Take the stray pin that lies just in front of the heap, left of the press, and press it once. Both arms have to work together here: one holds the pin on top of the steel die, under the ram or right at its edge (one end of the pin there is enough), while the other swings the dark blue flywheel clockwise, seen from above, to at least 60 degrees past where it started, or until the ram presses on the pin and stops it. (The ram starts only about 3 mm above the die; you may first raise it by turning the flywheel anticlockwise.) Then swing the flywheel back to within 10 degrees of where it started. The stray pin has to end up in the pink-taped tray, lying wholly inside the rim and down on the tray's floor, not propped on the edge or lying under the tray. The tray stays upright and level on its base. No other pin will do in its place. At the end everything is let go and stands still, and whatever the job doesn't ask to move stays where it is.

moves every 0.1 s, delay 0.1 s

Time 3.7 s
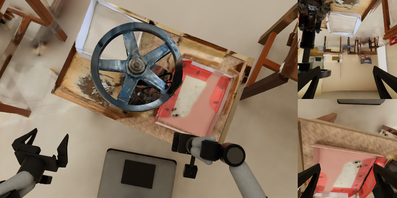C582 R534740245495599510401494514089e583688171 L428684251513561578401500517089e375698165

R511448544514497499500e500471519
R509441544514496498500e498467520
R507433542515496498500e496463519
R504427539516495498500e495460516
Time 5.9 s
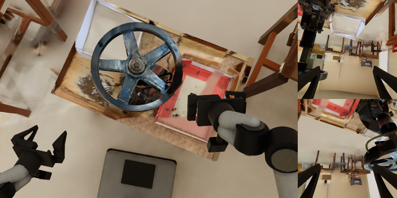C582 R536664275494582556400498493089e574645181 L424691253522561576402515517089e378706161

L494524511498503485500e515534502
L493520509499501488500
L497516509500502490500
L501524512499505488500
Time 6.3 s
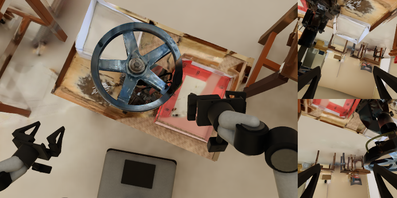C582 R536664276494582556400498493089e574645181 L423699257535558574407531520089e383715161

L499527513498504488500
L504522513499504489500
L508525515499506490500
L509529516499507490500e506511506
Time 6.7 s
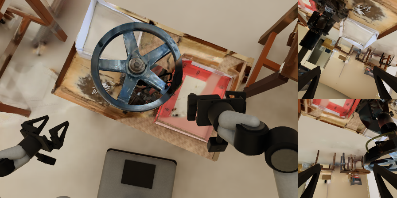C582 R536664276495582556400498493089e574645181 L424712263549554568414545525089e387722164

L505514510500504494500e499501500
L507515510500504497500
L514523513499506497500
L519528516499508496500
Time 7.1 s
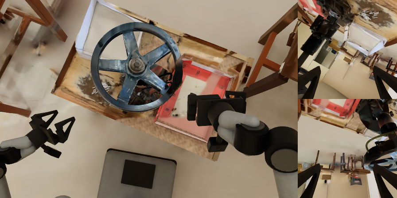C582 R536664276495582556400498493089e574645181 L429722267558552563420551531089e388725166

L510513512501505497500
L512514511502506500500e489491508
L518518514502508502500e484485512
L523527514500510503500
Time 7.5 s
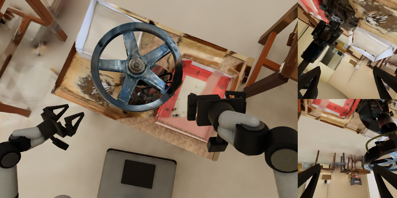C582 R536664276495582556400498493089e574645181 L435729273564550558424552539089e386723170

L514517510501506502500
L515513511503507504495
L521517512503510506495
L523521511502512508500
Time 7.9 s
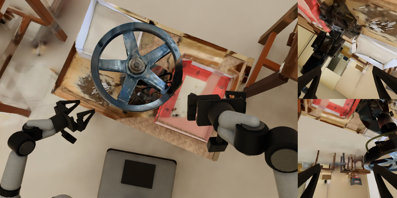C582 R536664276495582556400498493089e574645181 L443738276568552551427548548084e381717178

L520517513504512510500e482463536
L522518513505514512500e484455542
L518517510506515515500
L513512510507514516500
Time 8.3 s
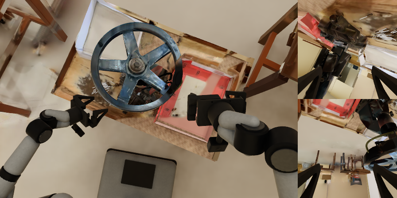C582 R536664276495582556400498493089e574645181 L452748279568561540431535564084e376706191

L508506510507513515500
L507506507506513514500
L501505503506513514500e503480520
L496506498505513514500e501475516
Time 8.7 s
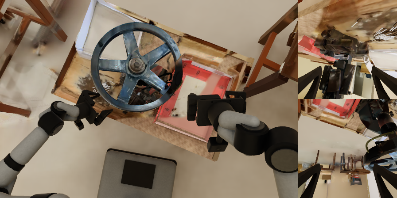C582 R536664276495582556400498493089e574645181 L455753280561572533439515578084e378698201

L489505499505512515500
L488506501506511516500
L494512498502507509500e510437524
L491507505504503506500e509449518
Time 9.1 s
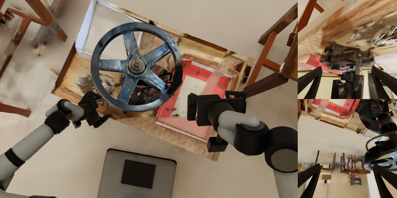C582 R536664276495582556400498493089e574645181 L455760274554580524451507587084e379688207

L487497517506500504500e506470509
L496496514505499501500
L504503505
L504511498
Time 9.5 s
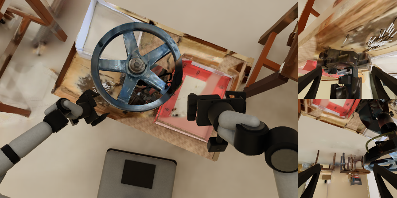C582 R536664276495582556400498493089e574645181 L452760279551581530451500587084e381678211

L502510501
L502503504
L502501505
L502503503e507492506
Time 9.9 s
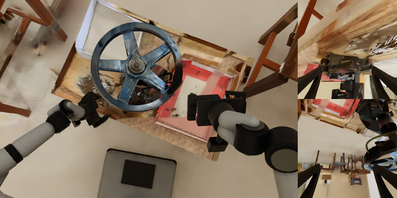C582 R536664276495582556400498493089e574645181 L452763279551581529450500587084e382678212

L501503501e506492506
L501497504
L502494508
L501498505
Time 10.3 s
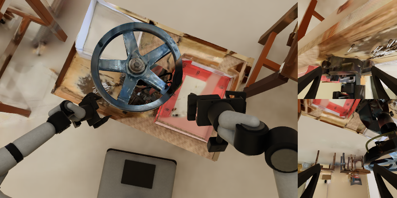C582 R536664276495582556400498493089e574645181 L452764278551581528451500587084e383676213

L501498504
L500498504
L500498504
L500498504
L500498504
L500498504
L500499503
L500499502
hold
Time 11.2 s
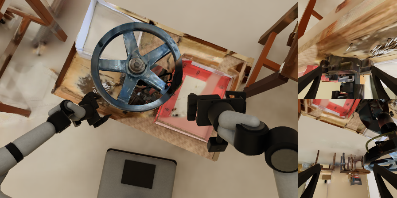C582 R536664276495582556400498493089e574645182 L452764279551581529450500587084e383676213

hold
R496501504
R492501508
R490502510499499500494
R491501510500500500494 Le506490505
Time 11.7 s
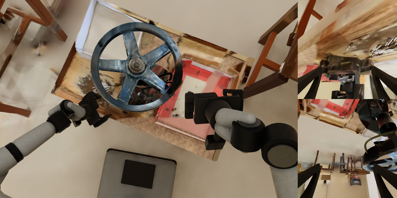C582 R533665278494583556400498492087e573646184 L452764279551581529450500587084e384676213

R491500510500500500494 L501504501500501500480e508491507
R491501510 L501508502500502501481
R491501511500500500495 L504510502500502500476
R490501511 L504513498499503500487
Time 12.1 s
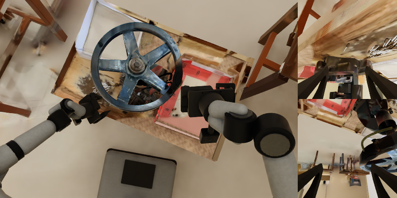C582 R530666282495583556400499492080e571646189 L452765281551580531450498587057e386675215

R490501511500500500494 L502515496498503500477e509500508
R490501511 L502516496498503500485e511499509
R491501511501501500495 L502513496499502500489
R491501510 L505506500
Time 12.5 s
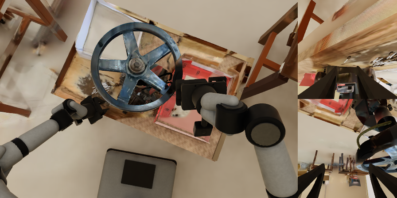C582 R526666286495583556400499492073e569647193 L453771281552581529452499588032e389676218

R494501506 L502507497
R495502506 L500508496e508495506
R496501507 L500509495e510493507
R495501507 L500507497
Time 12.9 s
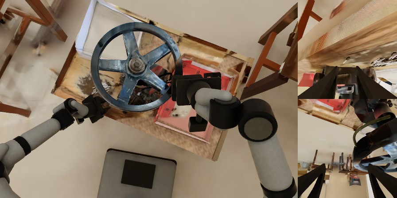C582 R524667288495583556400499493071e567648196 L453775279552581527453501588031e391676219

R494500507500500501493 L502500504
R495500507500500500493 L501502500
R495500506 L499504498e508494505
R496500504 L500504498e510492506
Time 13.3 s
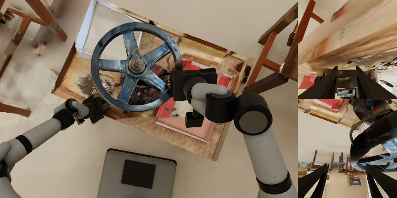C582 R522667291495583556400499493064e566649199 L453774281552580528453500588031e393675221

R497500504 L500503498
R498501504 L502500501
R497500504 L500502499
R496501504 L499504498e509493505
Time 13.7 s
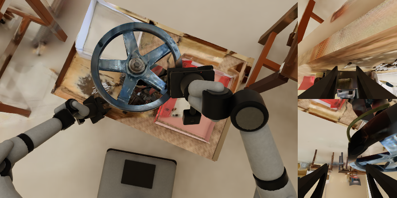C582 R520667293495582556400499492064e564649200 L453775281552581528453499588031e395673222

R497501504 L500504497e511492506
R498501503 L501502498
R498500503499500500494
R498500503500500500494 L498504497
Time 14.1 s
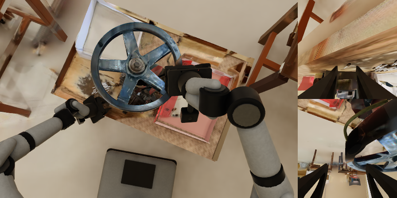C582 R520668294495583556400498493062e563649202 L454775281552580528453499588031e398671224

R496500503 L498505496
R497501503 L498505496e508496504
R495501503 L499505495e509495505
R497501503 L500503498
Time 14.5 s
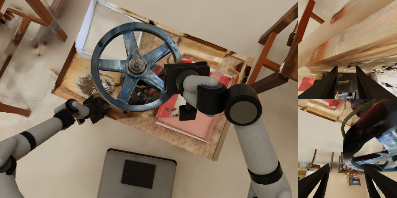C582 R518668295495582556400499492058e562649203 L453776281553580528453500588031e399671224

R499500502 L500502498
L498504496
L497504496
L497504496
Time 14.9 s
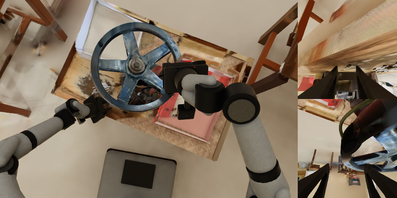C582 R518668296495582556400499492058e562649204 L454776281553580529453499588031e400670225

L497504496
L498504496
L499503497
L499502497
L499502497
L499502497
L499502497
L499502497
L499502497
L499502498
hold
L501501497499500500495
L502501495499500500495
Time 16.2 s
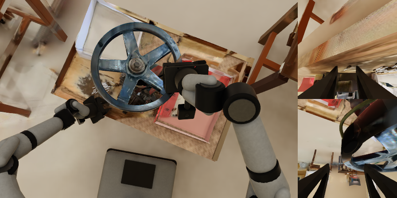C582 R518668296495583556400499492058e562649204 L453776281552580528453499588029e400670225

L502501494500500501492
L503501494500500501492
L503501495500500500492
L501500497499500500492
